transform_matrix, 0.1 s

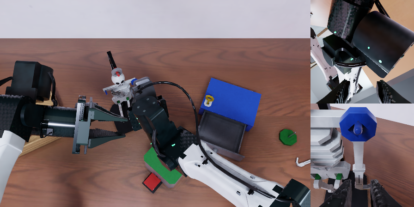R 399 47 178, 81 34 -47, 38 -92 0, 21. L 251 70 340, 2 -95 -31, 82 -16 55, 23. Camera 74 -4 803, 44 1 -90, 0 -100 -1
right matrix: 0.436 0.383 0.814 0.399 0.181 -0.924 0.337 0.047 0.881 0.000 -0.472 0.178; gripper: 0.021
left matrix: 0.574 0.819 0.021 0.251 0.266 -0.162 -0.950 0.070 -0.775 0.551 -0.310 0.340; gripper: 0.023

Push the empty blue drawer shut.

right matrix: 0.436 0.383 0.814 0.397 0.183 -0.924 0.336 0.047 0.881 0.002 -0.473 0.180; gripper: 0.022
left matrix: 0.573 0.819 0.020 0.251 0.265 -0.162 -0.950 0.070 -0.775 0.550 -0.310 0.340
